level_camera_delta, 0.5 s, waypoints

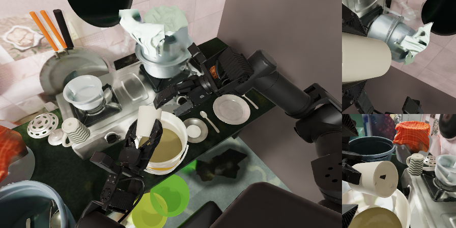R -27 461 297, -78 58 -21, 52 80 28, 108. L -74 506 296, 28 -8 96, 85 -45 -29, 76. Camera 819, 0 84 54, 100 0 0

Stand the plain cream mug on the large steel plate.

R500500500500500500499 L500495500501500500459
